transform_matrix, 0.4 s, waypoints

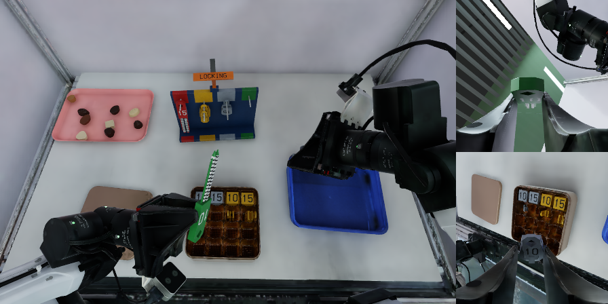R 261 -156 294, 51 53 -67, 10 -82 -56, 22. L 129 21 379, -21 -91 35, 61 -41 -68, 26. Camera 27 -23 737, 49 1 -87, 1 -100 0
right matrix: 0.851 0.101 0.515 0.261 -0.222 -0.819 0.529 -0.156 0.475 -0.565 -0.675 0.294; gripper: 0.022
left matrix: -0.761 0.612 -0.214 0.129 -0.072 -0.407 -0.910 0.021 -0.645 -0.677 0.354 0.379; gripper: 0.026

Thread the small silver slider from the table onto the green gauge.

right matrix: 0.736 0.335 0.588 0.246 -0.269 -0.653 0.708 -0.096 0.621 -0.679 -0.391 0.389; gripper: 0.000
left matrix: -0.760 0.614 -0.214 0.129 -0.074 -0.409 -0.910 0.021 -0.646 -0.675 0.355 0.379; gripper: 0.000
